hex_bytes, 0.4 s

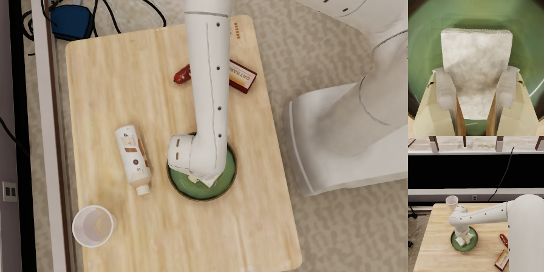R -3 1011 126, 0 100 -1, 61 0 80, 66. Camera 1048, 0 98 21, 100 0 0

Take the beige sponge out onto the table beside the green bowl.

8007FD6D1800800800A8E
